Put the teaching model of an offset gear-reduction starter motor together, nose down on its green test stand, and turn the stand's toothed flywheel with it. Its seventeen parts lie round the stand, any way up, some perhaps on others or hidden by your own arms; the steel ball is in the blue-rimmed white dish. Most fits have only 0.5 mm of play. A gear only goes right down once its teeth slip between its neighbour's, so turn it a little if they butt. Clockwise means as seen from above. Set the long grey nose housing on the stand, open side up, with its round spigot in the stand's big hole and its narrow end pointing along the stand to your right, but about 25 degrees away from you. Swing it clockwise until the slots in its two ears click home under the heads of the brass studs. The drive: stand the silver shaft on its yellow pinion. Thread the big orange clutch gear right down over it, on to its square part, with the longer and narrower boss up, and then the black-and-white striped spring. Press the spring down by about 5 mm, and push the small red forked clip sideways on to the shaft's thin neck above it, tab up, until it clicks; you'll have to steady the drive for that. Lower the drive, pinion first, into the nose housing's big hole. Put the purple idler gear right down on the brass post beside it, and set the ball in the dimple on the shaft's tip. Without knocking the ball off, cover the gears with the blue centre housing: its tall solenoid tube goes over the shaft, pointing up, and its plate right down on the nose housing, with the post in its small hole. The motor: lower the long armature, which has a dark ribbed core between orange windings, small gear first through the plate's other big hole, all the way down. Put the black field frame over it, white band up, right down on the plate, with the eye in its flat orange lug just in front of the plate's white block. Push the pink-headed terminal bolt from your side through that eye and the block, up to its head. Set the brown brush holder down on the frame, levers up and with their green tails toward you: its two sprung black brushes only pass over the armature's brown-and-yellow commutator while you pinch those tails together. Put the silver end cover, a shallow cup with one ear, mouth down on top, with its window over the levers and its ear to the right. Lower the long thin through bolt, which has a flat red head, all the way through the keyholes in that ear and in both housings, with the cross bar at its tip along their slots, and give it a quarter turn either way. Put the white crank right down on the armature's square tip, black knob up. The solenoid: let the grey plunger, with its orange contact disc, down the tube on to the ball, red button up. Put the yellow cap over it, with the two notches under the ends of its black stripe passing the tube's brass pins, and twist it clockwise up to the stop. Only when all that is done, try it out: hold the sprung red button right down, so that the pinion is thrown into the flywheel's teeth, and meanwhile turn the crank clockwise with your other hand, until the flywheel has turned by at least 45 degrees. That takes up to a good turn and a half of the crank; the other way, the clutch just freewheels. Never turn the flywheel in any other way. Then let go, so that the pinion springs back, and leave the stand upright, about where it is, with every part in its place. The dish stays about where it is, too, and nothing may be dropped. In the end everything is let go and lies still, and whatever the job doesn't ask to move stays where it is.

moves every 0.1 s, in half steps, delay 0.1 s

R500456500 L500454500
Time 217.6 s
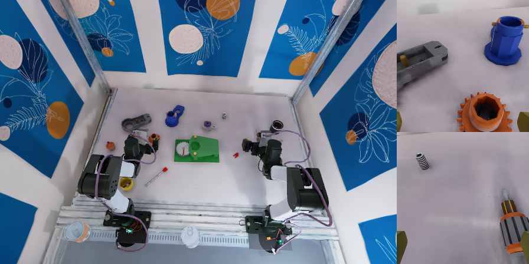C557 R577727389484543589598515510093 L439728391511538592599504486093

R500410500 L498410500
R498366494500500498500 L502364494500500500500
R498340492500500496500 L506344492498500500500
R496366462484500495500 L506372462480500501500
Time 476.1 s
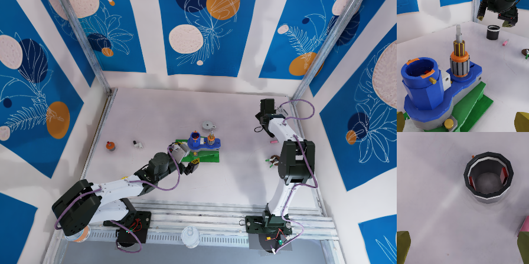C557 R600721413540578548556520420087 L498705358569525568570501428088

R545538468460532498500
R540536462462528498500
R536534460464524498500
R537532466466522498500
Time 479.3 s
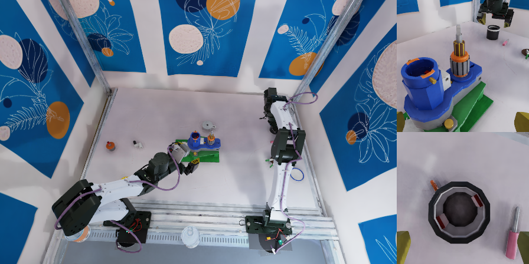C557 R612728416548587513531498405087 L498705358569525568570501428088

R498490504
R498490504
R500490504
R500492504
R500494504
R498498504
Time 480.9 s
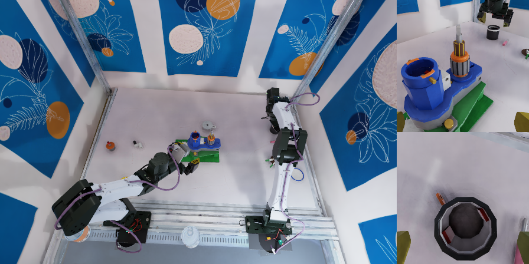C557 R615728418549586518530503405087 L498705358569525568570501428088

R514568501490498504500
R514574499488498505500
R514578499488498505500
R510578498488498505500
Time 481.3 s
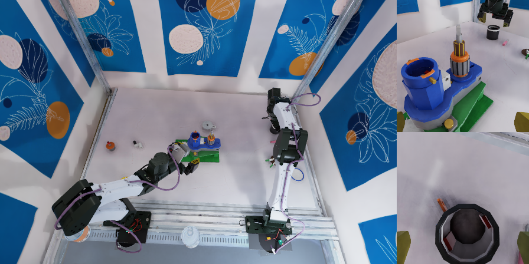C557 R617729419549585519530504405087 L498705358569525568570501428088

R506574498488498505500
R504568498488498505500
R504564498488498505500
R504562496488498505500
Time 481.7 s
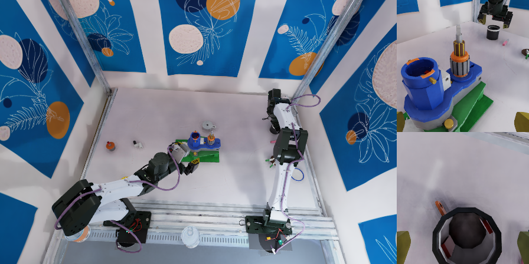C557 R618731419549585519530504405087 L498705358569525568570501428088

R504562496488498505500
R504554496488498503500
R502536496492498502500
R500514498
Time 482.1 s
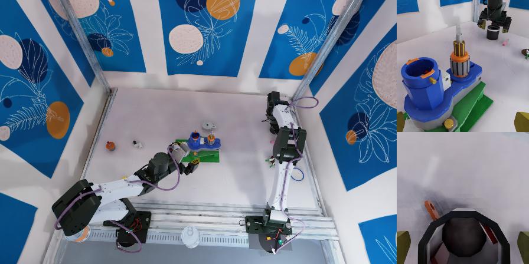C557 R618739419547587514531499405087 L498705358569525568570501428088

hold
R500494500
R500494500
R500494498
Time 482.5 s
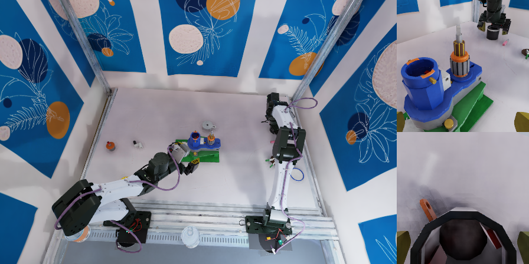C557 R618740419547587514531499405087 L498705358569525568570501428088

R500494500
R500494500
R500492500
R500492500
R500494500
R500494500
R500494500
R500494500
R500494500
R500494500
R500494500
R500494500
R500494500
R500494500502502500460
R500494500502502500460
R500494502502502500479
R500494502502500500489
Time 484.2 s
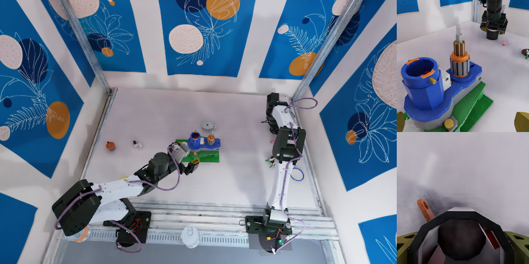C557 R618740419547587514531499405060 L498705358569525568570501428088

R500494502502500500489
R500494502502500500489
R500494502
R500494500
R500494500
R500496500
R500496500
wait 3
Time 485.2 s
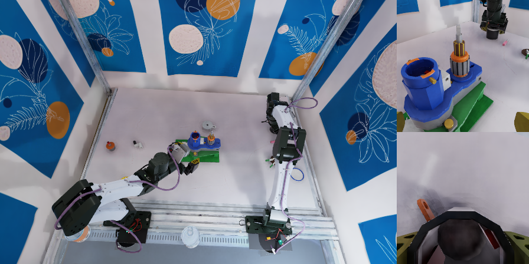C557 R618739419547587515531499405060 L498705358569525568570501428088

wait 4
R496478490494500500490
R491456480488498501490
R478422491496484500490
R462396506504472498490
R442394501506458500490
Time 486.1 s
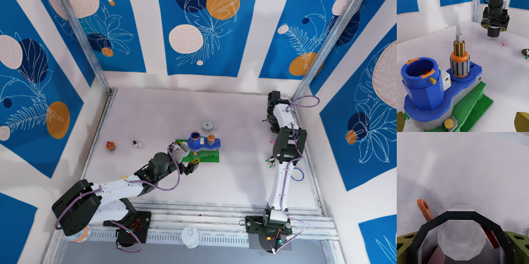C557 R618733418547587514533498405060 L498705358569525568570501428088

R426408493502448498490
R409438480496440498490
R405458478492438498490
R407466482494438500490
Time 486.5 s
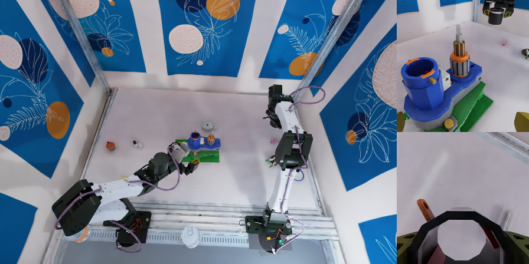C557 R609717413543586526552500414060 L498705358569525568570501428088

R411460490498438500490
R411454490500438500490
R409452490500438500490
R407452490500436500490
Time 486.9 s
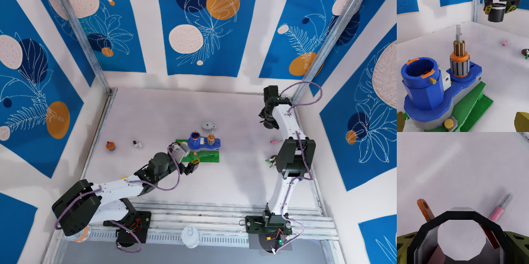C557 R596709407534587535575498434060 L498705358569525568570501428088

R407456488500436500490
R407458482498436500490
R407458480496436500490
R407458476496436500490
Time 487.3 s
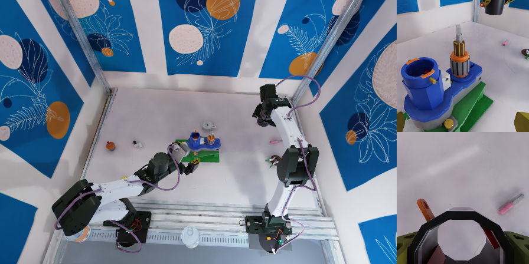C557 R584700404522587545590499457060 L498705358569525568570501428088

R407460472494436498490
R407456470494436500490
R405450470496436500490
R405442474498436502490
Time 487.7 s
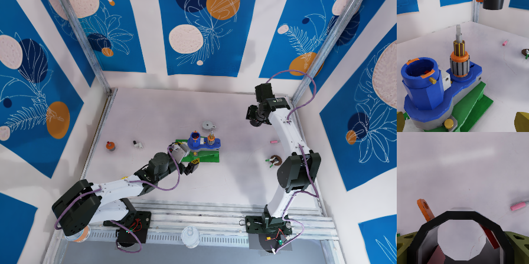C557 R572694399510588546598497483060 L498705358569525568570501428088

R405436474500436502490
R405438472500436502490
R405442470500436502490
R404452468500434502490
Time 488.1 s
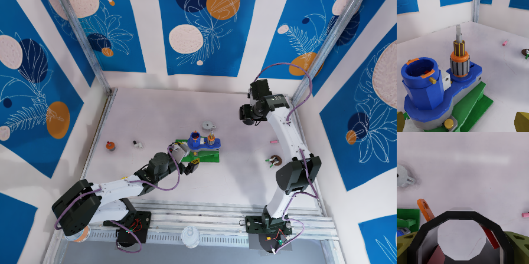C557 R562686396499588548600497506060 L498705358569525568570501428088

R404458468500434502490
R403468470500434502490
R403472470500434502490
R401484475498434502490
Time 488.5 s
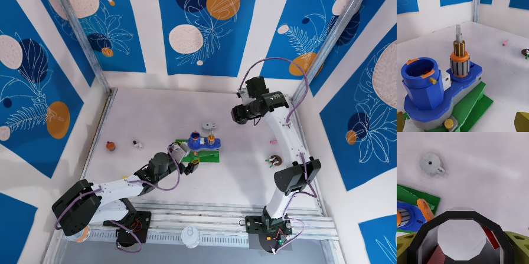C557 R550678391486587547594497533060 L498705358569525568570501428088

R401496475496434502490
R399510479494434500490
R397520477492434500490
R405522482494442500490
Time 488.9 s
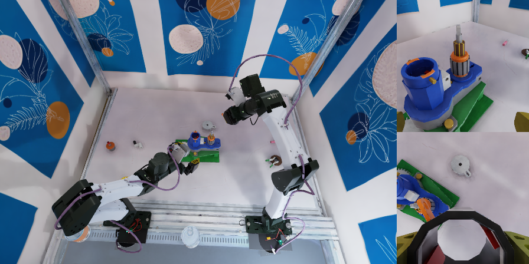C557 R539674386474586543581496558060 L498705358569525568570501428088

R415520484494450502490
R423516487496456502490
R428514491496460502490
R438516495496466502490
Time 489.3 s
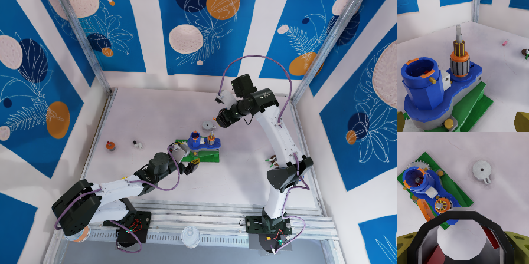C557 R530674383466587537568495573060 L498705358569525568570501428088

R444524497494470502490
R450530496494474502490
R450532498494474502490
R450532498494476504490
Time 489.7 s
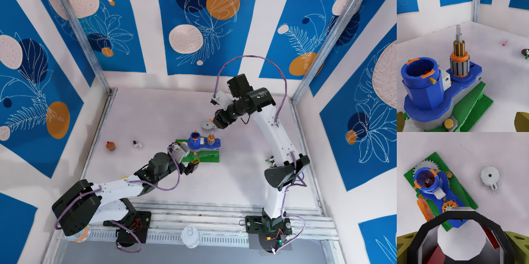C557 R527674381463587534561495579060 L498705358569525568570501428088

R450536500494476504490
R448538502494476502490
R448536504494478504490
R452532506496480504490
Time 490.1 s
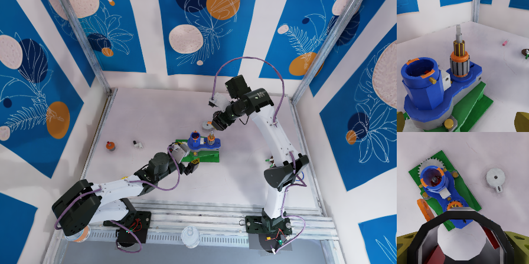C557 R525675380462587531556495583060 L498705358569525568570501428088

R456530510494484504490
R460530512496486504490
R460530512496488504490
R460526510496488504490
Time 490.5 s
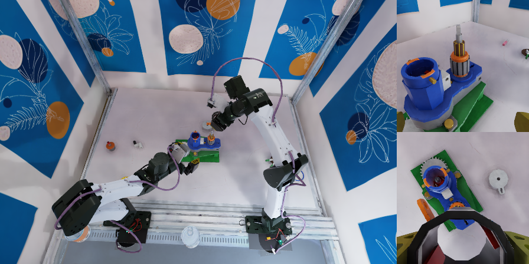C557 R524676380461587530554495584060 L498705358569525568570501428088

R460526510496488506490
R466522512496490506490
R478514509498494504490
R488504505
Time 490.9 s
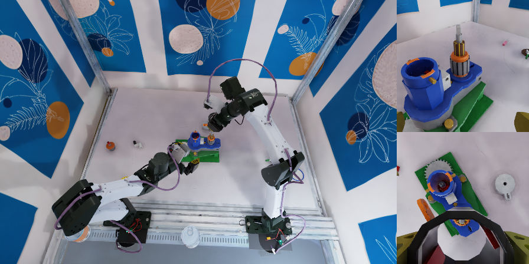C557 R520679381459587526551498586060 L498705358569525568570501428088

R496498500
R498496500
hold
hold
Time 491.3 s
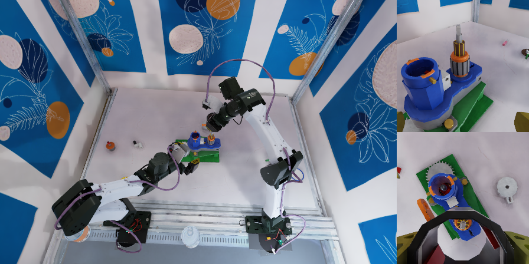C557 R519679381458587526550498587060 L498705358569525568570501428088

hold
R502496500
hold
R502496500
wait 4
